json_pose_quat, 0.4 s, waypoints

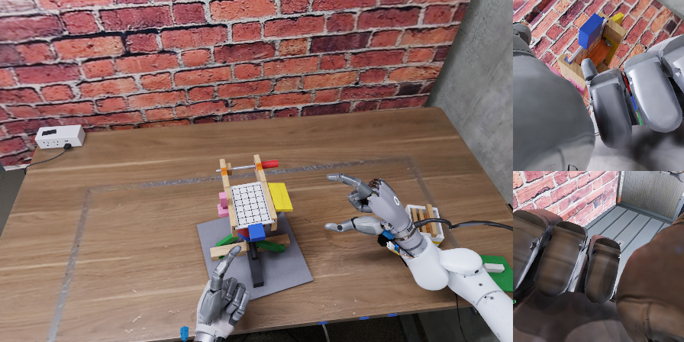R 455 -157 249, 37 92 -17, -64 12 -76, 91, tips -72 -115 230, -71 -222 230, -26 -147 133, -5 -150 127, 11 -158 120. L 366 61 223, 32 -62 72, 67 -39 -63, 58, tips -80 135 218, -79 204 218, -34 149 119, -14 153 120, 4 157 115. Camera 41 66 873, 64 -10 -76, -15 -99 0
{"right": {"position": [0.455, -0.157, 0.249], "rotation": [0.637, -0.655, 0.392, 0.102], "gripper": 0.091, "thumb": [-0.072, -0.115, 0.230], "index": [-0.071, -0.222, 0.230], "middle": [-0.026, -0.147, 0.133], "ring": [-0.005, -0.150, 0.127], "little": [0.011, -0.158, 0.120]}, "left": {"position": [0.366, 0.061, 0.223], "rotation": [0.405, -0.006, 0.377, -0.833], "gripper": 0.058, "thumb": [-0.080, 0.135, 0.218], "index": [-0.079, 0.204, 0.218], "middle": [-0.034, 0.149, 0.119], "ring": [-0.014, 0.153, 0.120], "little": [0.004, 0.157, 0.115]}}

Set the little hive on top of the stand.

{"right": {"position": [0.457, -0.211, 0.222], "rotation": [0.681, -0.483, 0.535, 0.128], "gripper": 0.094, "index": [-0.070, -0.222, 0.230], "middle": [-0.026, -0.147, 0.132]}, "left": {"rotation": [0.404, -0.006, 0.378, -0.833], "gripper": 0.060, "thumb": [-0.080, 0.136, 0.218], "index": [-0.079, 0.203, 0.218], "middle": [-0.034, 0.149, 0.120]}}
